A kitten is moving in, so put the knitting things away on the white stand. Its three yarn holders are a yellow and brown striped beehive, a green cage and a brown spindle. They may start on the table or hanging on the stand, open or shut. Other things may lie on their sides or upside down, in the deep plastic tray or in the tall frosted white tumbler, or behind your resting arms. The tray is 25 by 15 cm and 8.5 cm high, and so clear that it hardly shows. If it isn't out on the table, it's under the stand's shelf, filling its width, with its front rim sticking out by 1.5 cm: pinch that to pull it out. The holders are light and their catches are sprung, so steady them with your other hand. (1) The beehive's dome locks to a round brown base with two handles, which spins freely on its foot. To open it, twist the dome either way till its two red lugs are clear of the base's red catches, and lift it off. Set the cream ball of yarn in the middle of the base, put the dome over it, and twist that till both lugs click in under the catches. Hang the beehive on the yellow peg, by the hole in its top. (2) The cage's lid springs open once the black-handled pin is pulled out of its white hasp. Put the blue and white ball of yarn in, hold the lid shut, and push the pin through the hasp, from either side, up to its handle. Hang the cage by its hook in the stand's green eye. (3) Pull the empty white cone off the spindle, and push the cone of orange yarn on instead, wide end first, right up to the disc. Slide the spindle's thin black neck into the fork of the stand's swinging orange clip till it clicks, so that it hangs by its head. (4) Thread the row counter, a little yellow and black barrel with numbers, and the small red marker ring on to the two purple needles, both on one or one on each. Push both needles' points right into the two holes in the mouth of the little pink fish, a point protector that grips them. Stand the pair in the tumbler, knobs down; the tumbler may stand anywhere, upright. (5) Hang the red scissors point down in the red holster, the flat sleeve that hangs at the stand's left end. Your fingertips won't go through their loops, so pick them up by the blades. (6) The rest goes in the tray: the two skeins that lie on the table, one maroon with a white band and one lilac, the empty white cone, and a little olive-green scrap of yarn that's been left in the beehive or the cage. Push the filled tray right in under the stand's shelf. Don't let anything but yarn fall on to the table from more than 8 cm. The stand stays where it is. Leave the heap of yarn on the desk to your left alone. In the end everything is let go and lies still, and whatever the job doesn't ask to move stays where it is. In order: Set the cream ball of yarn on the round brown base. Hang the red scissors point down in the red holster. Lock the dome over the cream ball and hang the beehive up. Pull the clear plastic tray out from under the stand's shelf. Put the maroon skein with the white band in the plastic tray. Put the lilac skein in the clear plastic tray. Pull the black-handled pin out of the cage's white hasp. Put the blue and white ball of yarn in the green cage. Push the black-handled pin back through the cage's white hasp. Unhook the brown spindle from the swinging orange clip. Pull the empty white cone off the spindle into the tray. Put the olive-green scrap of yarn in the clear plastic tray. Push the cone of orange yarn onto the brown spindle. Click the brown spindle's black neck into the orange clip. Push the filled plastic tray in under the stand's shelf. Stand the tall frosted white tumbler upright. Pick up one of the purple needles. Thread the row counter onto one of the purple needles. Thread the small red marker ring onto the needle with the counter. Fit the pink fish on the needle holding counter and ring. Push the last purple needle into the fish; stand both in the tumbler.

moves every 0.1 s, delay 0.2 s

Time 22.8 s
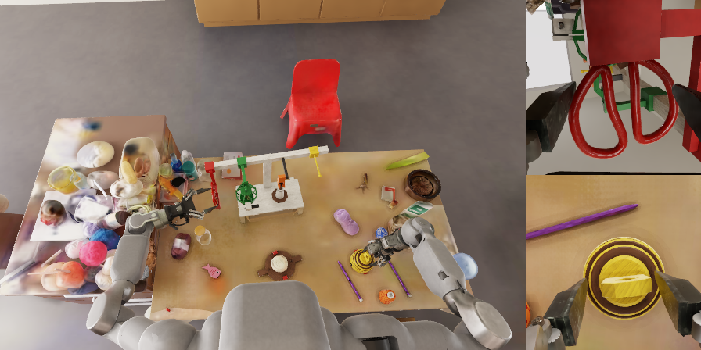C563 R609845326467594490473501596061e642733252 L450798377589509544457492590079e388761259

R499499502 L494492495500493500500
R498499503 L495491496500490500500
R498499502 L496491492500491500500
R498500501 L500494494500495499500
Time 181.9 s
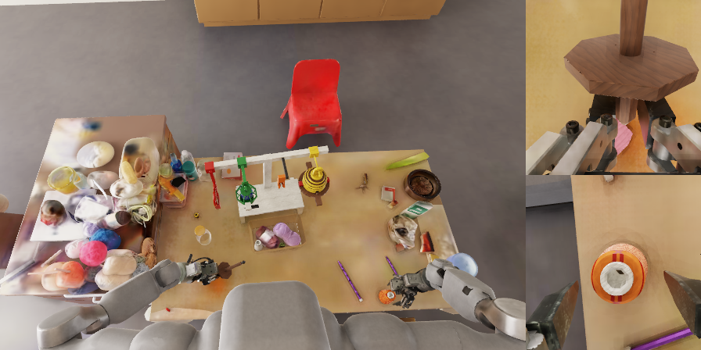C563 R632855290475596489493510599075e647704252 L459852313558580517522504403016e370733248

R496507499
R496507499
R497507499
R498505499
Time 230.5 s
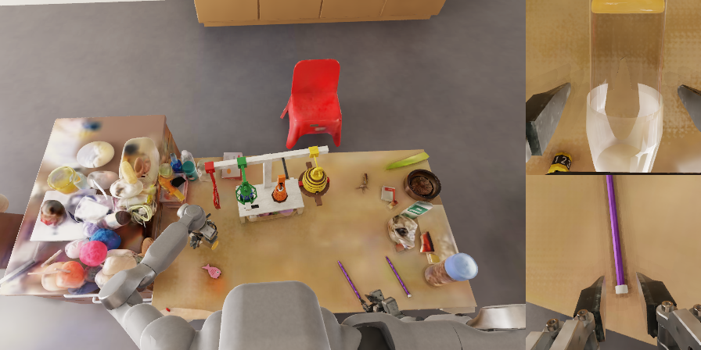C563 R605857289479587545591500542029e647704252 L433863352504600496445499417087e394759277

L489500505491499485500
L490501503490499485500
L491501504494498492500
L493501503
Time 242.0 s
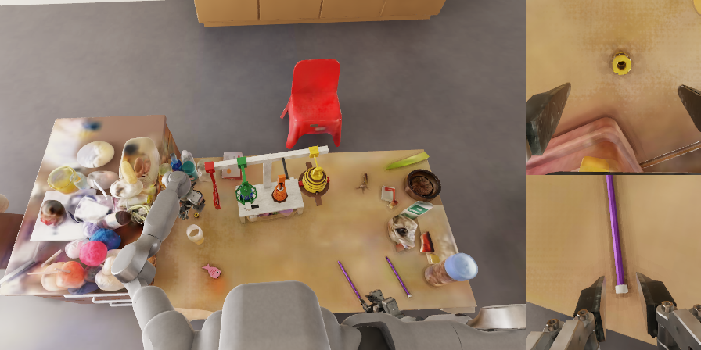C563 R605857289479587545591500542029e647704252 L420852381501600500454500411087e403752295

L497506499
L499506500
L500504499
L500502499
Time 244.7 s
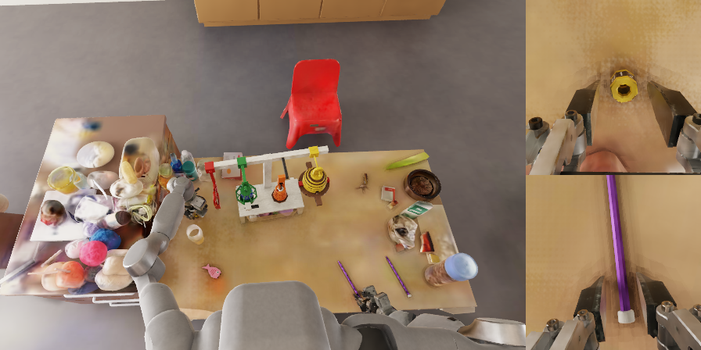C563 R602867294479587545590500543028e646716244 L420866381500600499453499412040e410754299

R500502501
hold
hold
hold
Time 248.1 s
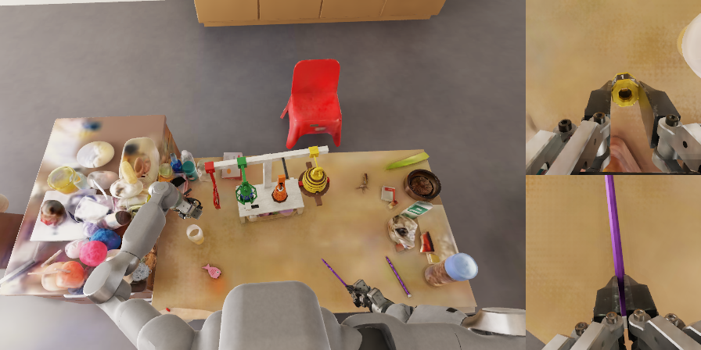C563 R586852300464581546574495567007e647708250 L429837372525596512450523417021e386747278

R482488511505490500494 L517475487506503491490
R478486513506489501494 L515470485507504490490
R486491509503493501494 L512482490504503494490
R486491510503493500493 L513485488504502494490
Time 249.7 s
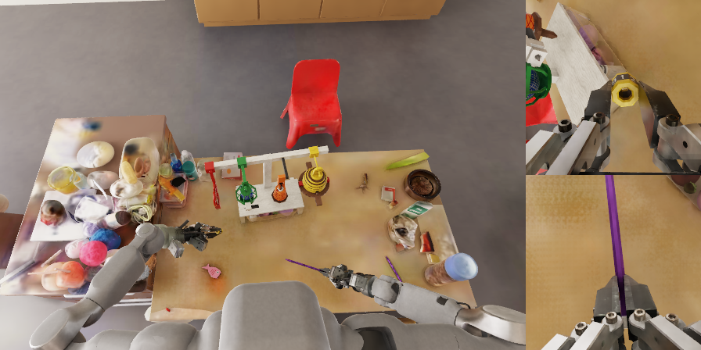C563 R557837312439572534527479594008e647713249 L459814345570565530462569438021e370733245

R485489512504494501493 L518502479502502494490
R486489512504494501493e498513493 L517502480502502494490
R481488510505490501493e497519493 L523498479505503492490
R478486514506490502493 L527502471505504491490
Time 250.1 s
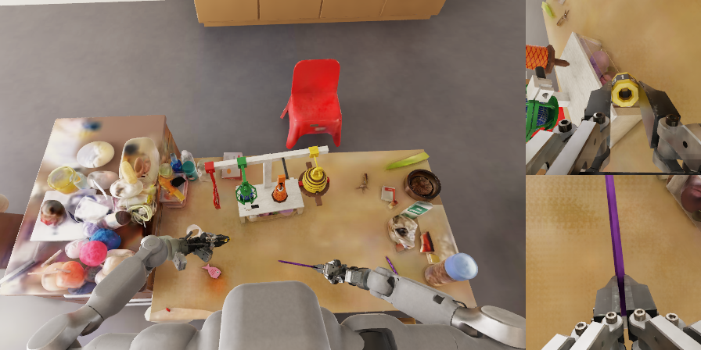C563 R549833315434570528514474596008e646717247 L468813337578554532469577445021e370732241

R486490511504494501493 L518501481503502494490
R485489512504494501493 L518501481502502494490
R481488510504490500493 L524498479505502492490
R479486514505490501493 L527501473504503491490
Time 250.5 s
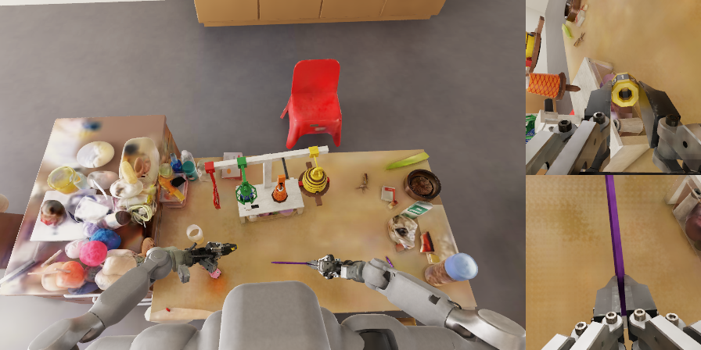C563 R543830318430568524502469595008e645724246 L475813329584544532475584451021e371734239

R485488514504494502493 L519501481502502493490
R488491511504495501493 L514501486502501495490
R489493508503495500493 L512501487503501495490
R489492507503495501493 L513501487502501495490
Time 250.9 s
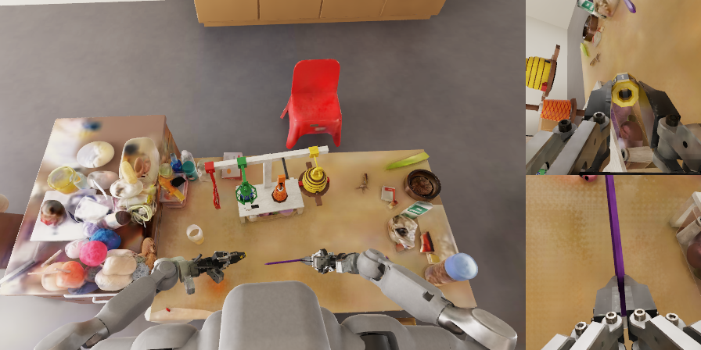C563 R536826321427566519491465593008e643731247 L484813320589533531483588456021e372737237

R491494506502496501493 L510501490501501497490
R493495505501497501493 L508501492501501498490
R494496504502497500493 L506500494501501498490
R495497504 L505501495501500498490e499500505
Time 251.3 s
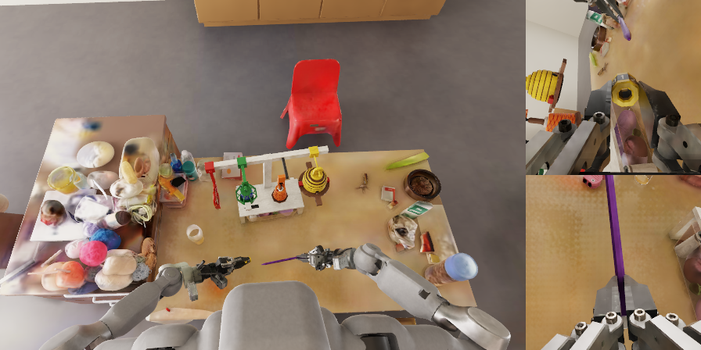C563 R533824323426565516486462592008e642734248 L488813316592527530487590459021e373739236

R495496503501498501493 L504501496501500498490e499498506
R495496502 L503501496
R496497503501498500493 L503501497501500499490
R496498502 L504500496
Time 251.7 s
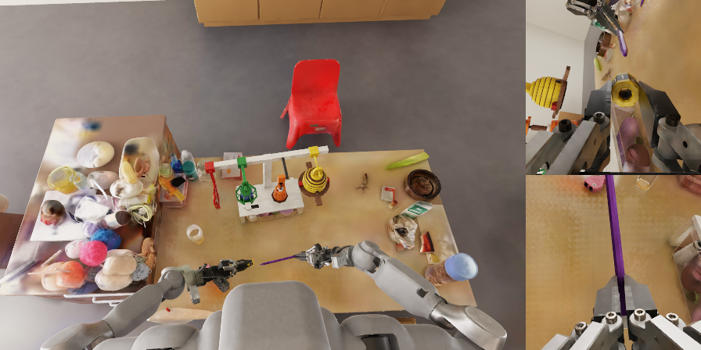C563 R531823324425565514484461591008e641736249 L490813314592524530489591460021e373740237

R497498503 L503501497500500499490
R499499502
hold
hold
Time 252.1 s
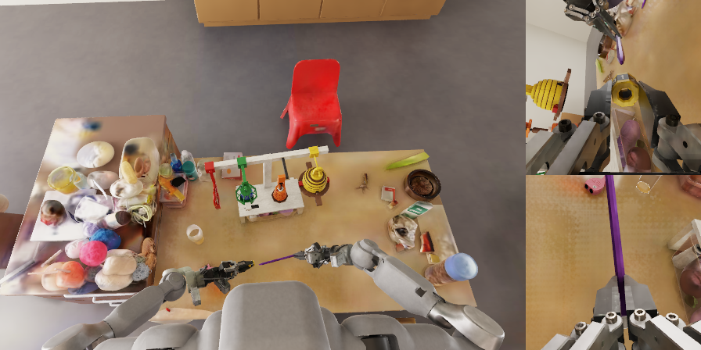C563 R530822324425565514482460590008e641737249 L491813313593523530490592461021e373741237

hold
L506498496
L513496492500501500490
L516496494
L514499500
L512501504
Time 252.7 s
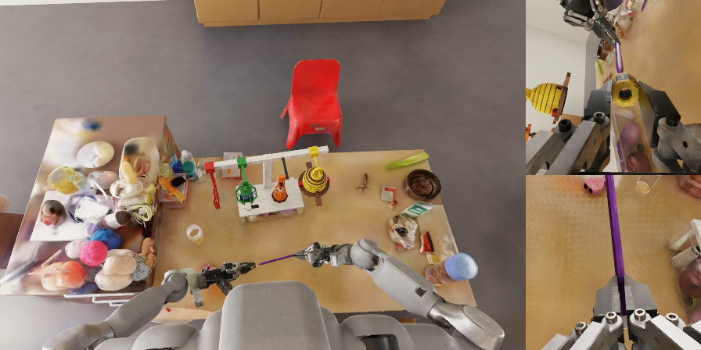C563 R530822324425565514482460590008e640738249 L495812311593523529490591461021e374742237

L511501505
L511502505
L511503505e503507509
L515503506e505510511
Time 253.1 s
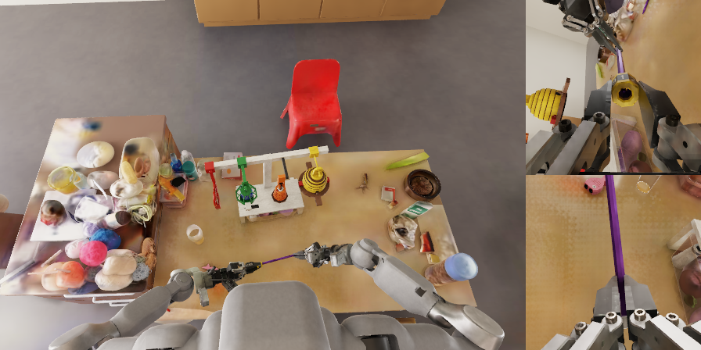C563 R530822324425565514482460590008e640738249 L500813312593523529490592461021e376746238

L519504507
L520504507
L516504506
L513503505
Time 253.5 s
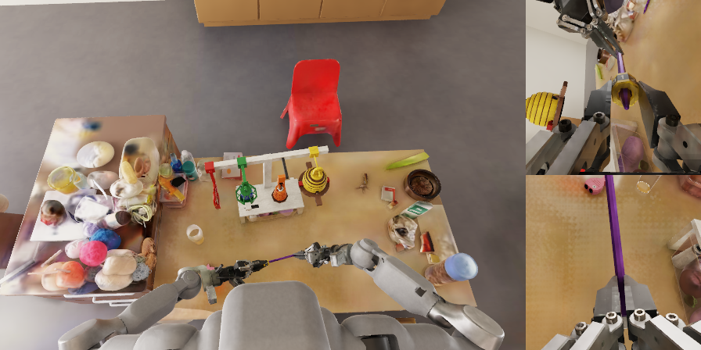C563 R530822324425565514482460590008e640738249 L507815314593523529490592461021e378750241

L507502503
L506501503
L507502503
L507501503
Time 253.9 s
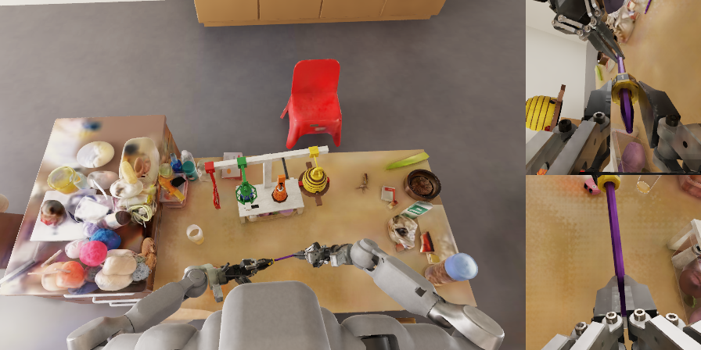C563 R530822324425565514482460590007e640738249 L511816316593523529490592461021e381754242

L506501502
L506501502
L506502502
L506501502
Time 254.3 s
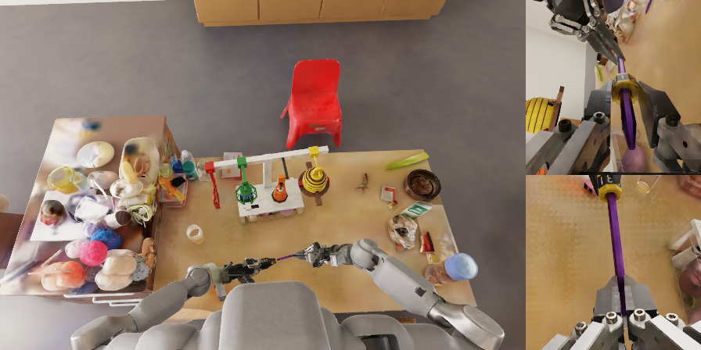C563 R530822324425565514482460590007e640738249 L513816316593523529490592461021e382756243

L504501501e500500506
Le499499506
hold
hold
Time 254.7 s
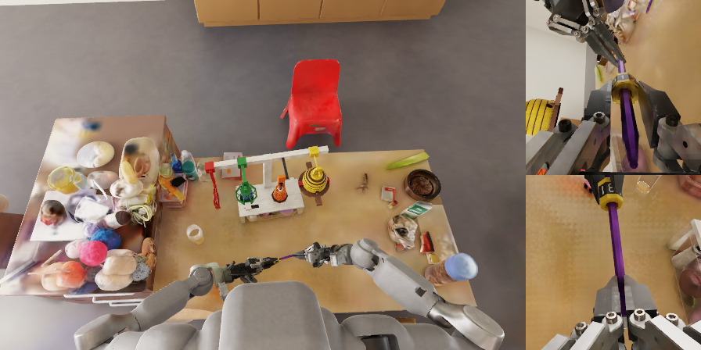C563 R530822324425565514482460590007e640738249 L515817317593523529490592461021e383757244

hold
L499500500500501500521
L500500500500501500521
L500500501500500500518
L499500501500499500507
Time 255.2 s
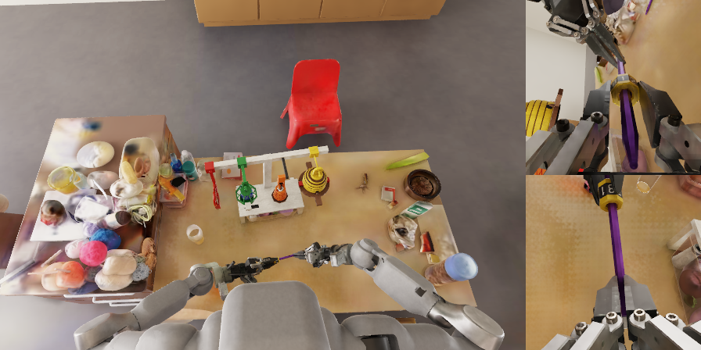C563 R530822324425565514482460590007e640738249 L515817317593522528490592461035e383757245

hold
hold
hold
hold
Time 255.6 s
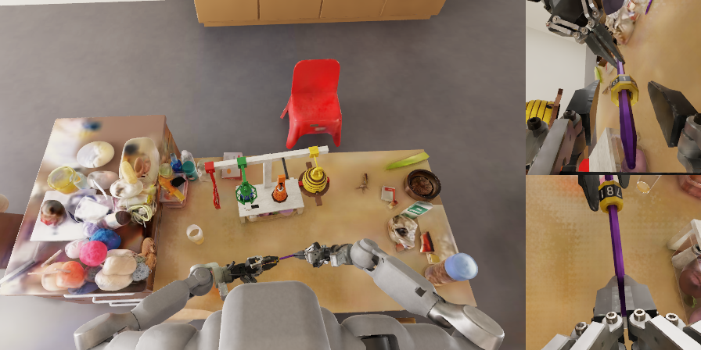C563 R530822324425565514482460590007e640738249 L515817317593522529490592461041e381755244

L486496496
L472493491499499500500
L466493489
L480495492
L480495492496497500500
L474491488493494499500
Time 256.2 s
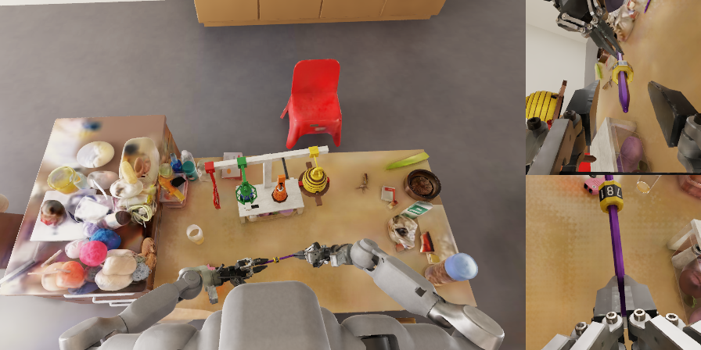C563 R530822324425565514482460590007e640738249 L503814313593523530491591459041e375745240

L468491486492493500500
L483494490495496500500
L483494490495495500500
L474492488493492499500
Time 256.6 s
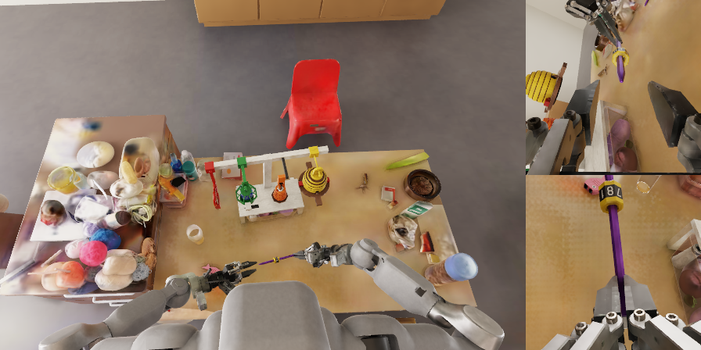C563 R530822324425565514482460590007e640738249 L493812310590526535494587451041e371734237

L470493485491492500500
L471494484490492500500
L471494484491492500500
L471496484491492500500
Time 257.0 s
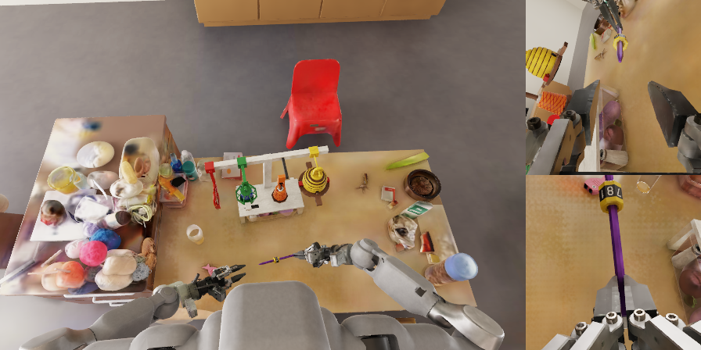C563 R530822324425565514482460590007e640738249 L481808306585530543502580440041e368721235

L471497484491492500500
L470499484491491500500
L471500484490492500500
L470500483490492500500
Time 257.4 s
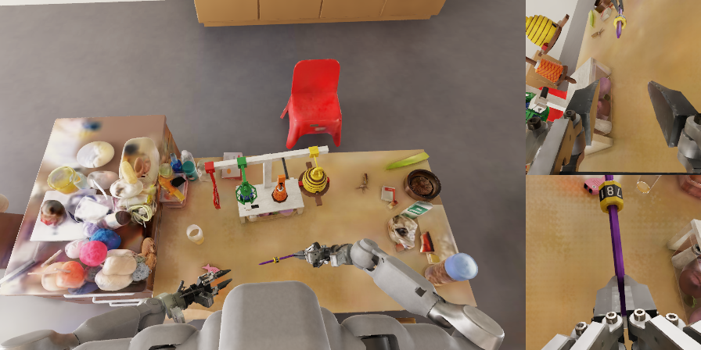C563 R530822324425565514482460590008e640738249 L468807301579536550510572431041e366705235

L469500484491491500500
L470502483491492500500
L470501483490492499500
L468501484490491500500e504473515
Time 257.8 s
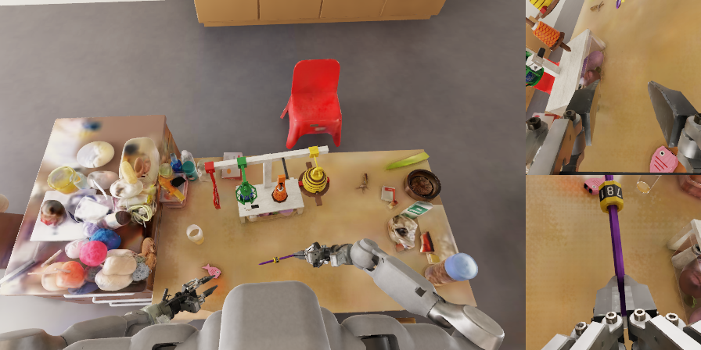C563 R530822324425565514482460590008e640738249 L455807295572543554519562424041e367692237

L469502484491492500500e505476516
L471504483490492499500
L467507485490491500500
L470507486491492501500
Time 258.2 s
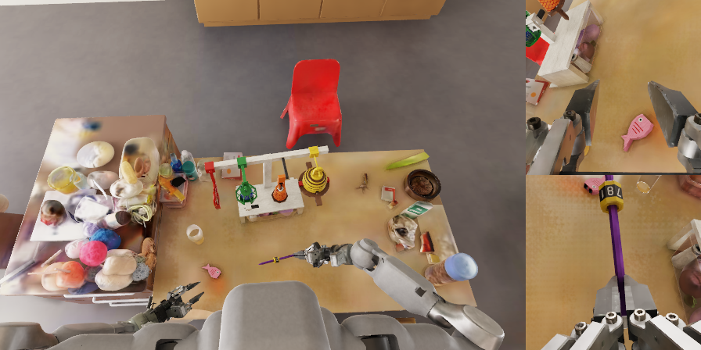C563 R530822324425565514482460590008e640738249 L442807290565550557530551420041e369682242

L471509486491491501500
L470512485490490500500
L474512486491492500500
L476516488491493500500
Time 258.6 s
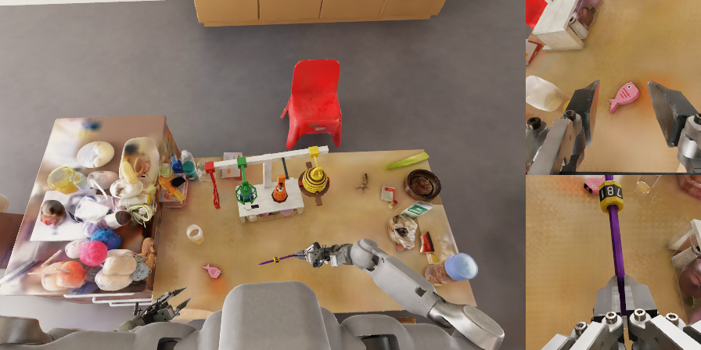C563 R530822324425565514482460590008e640738249 L429810286557558558542540418041e370678244

L475521488490491500500
L478519490491492500500
L482522490491492499500
L481526491491491499500
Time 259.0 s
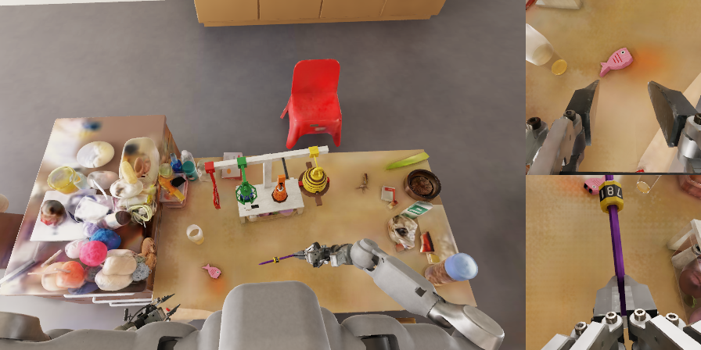C563 R530822324425565514482460590008e640738249 L419818281550567556552529419041e370679245

L482525491492492500500
L482526493492493500500
L483530493491492500500
L483530493492492500500
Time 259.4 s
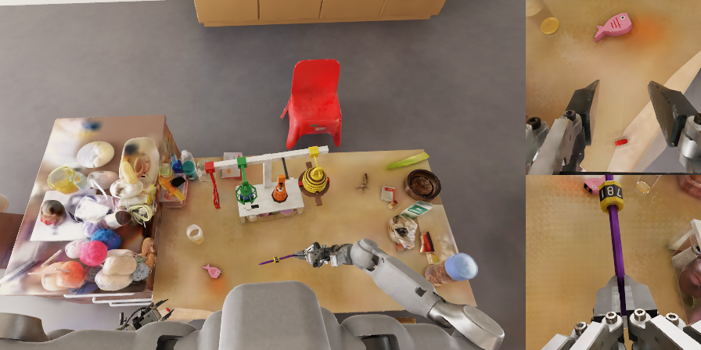C563 R530822324425565514482460590008e640738249 L412828278543573552562518424041e369683245

L483529493492492500500
L482530493491492500500
L484528495492493500500
L489517497496495500500
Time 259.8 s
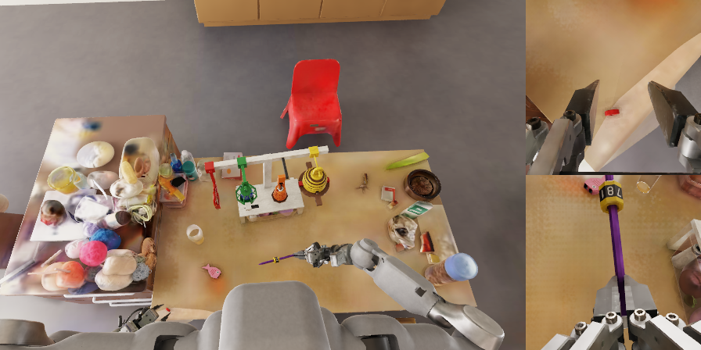C563 R530822324425565514482460590008e640738249 L405841275537580547572508431041e367690242

L491514498497496500500
L492515497496496500500
L492514498496496500500
L493511499497497500500
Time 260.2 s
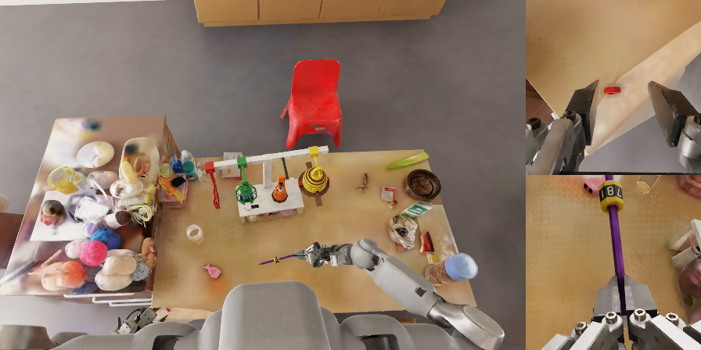C563 R530822324425565514482460590008e640738249 L400848273533584544576503436041e366695240

L494509500498498500500
L495507500498498500500
L496506501
L497506501499499500500
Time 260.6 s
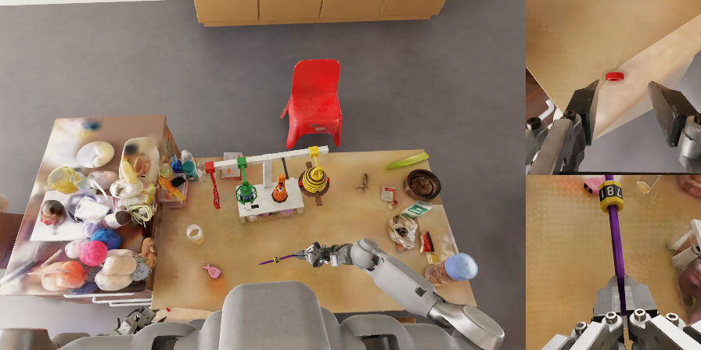C563 R530822324425565514482460590008e640738249 L398852272532585541579501439041e366697239

L496506500498498500500
L496505501
L498504501
L499503501
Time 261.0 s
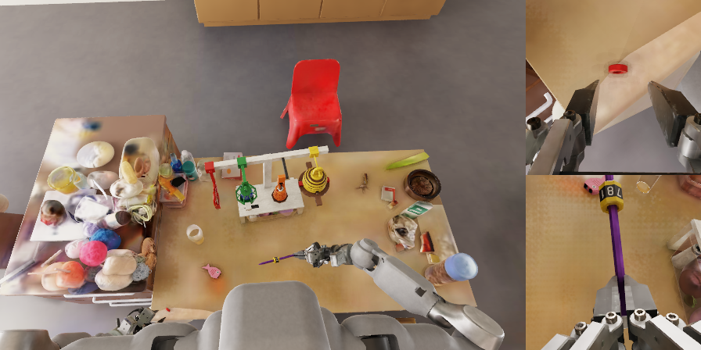C563 R530822324425565514482460590008e640738249 L397854272531586540580499440041e366699238

hold
hold
hold
L503509506500499500500
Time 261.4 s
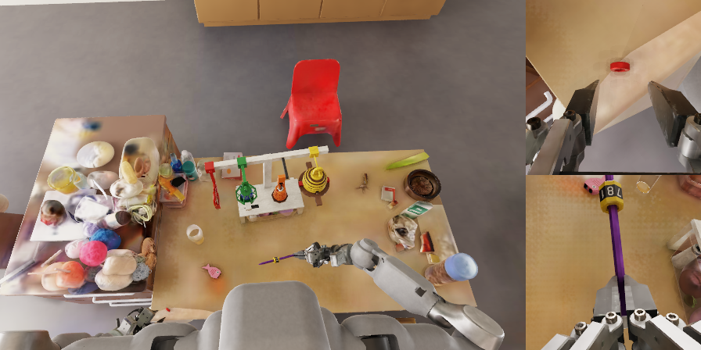C563 R530822324425565514482460590008e640738249 L396855272531586540580499440041e366700237

L505516509
L506515510
L501508506
L501507505
L502508505
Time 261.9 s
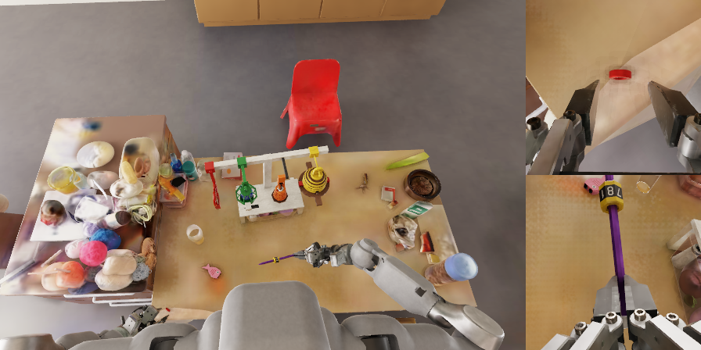C563 R530822324425565514482460590008e640738249 L398860275530586540581499441041e366705235

L503508506
L501506505
L501505504
L501505503
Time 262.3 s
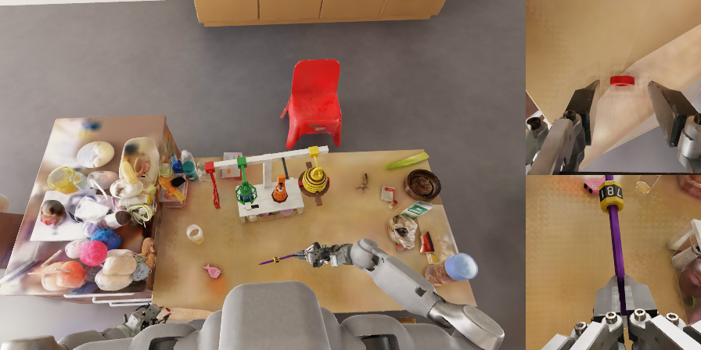C563 R530822324425565514482460590008e640738249 L399863276530586540581499441041e366708234

L501506503
L501506504
L500503503
hold
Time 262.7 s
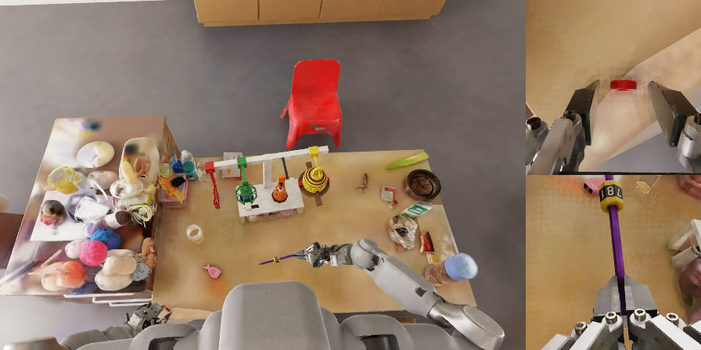C563 R530822324425565514482460590008e640738249 L400866277530586540581499441041e366711233

hold
hold
hold
L500500500500500500460
L500500500500500500460
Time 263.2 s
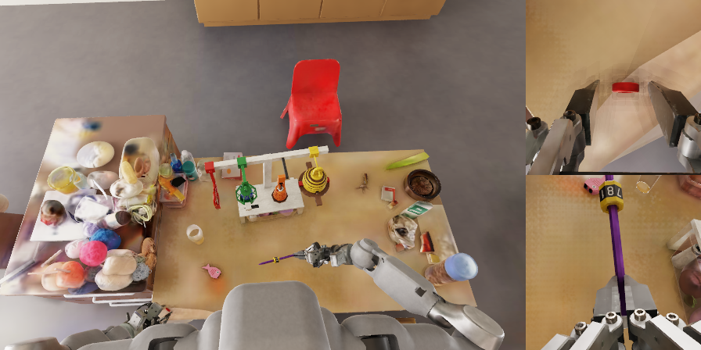C563 R530822324425565514482460590008e640738249 L400866278530586540581499441041e366711233

L500500500500500500470
L500500500500500500480
L500500500500500500479
L500500500500500500479
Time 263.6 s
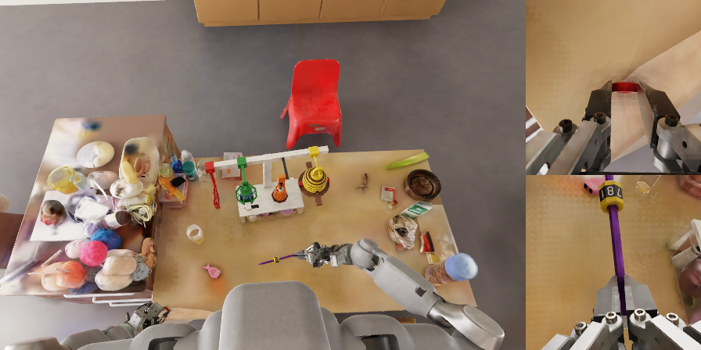C563 R530822324425565514482460590008e640739250 L400866278530586540581499441021e366709233

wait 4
R487496502501497499493 L507486499498500499490
R473491503501494497493 L513472498497501497490
R465485505502493498493 L517468497496502496490
R465485506502493499493 L525475494494503494490
R467487506502493498493 L533480493492504492490
R466487505502493498493 L535481496492504492490
